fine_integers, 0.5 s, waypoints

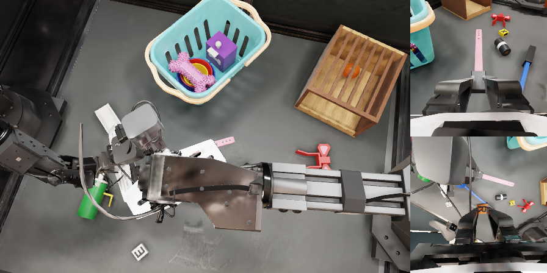R -53 29 178, 12 3 -99, 72 -69 7, 25. L 1 91 72, 41 -71 -58, -86 -50 1, 23. Camera -115 -29 700, 28 8 -96, 24 -97 -1
-5347,2890,17788,28588,12321,1950,2523,125,9113,7214,21175,-12160,10917,2328

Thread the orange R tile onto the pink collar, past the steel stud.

4252,-2131,18514,23663,23061,661,0,121,9117,7219,21166,-12174,10919,0
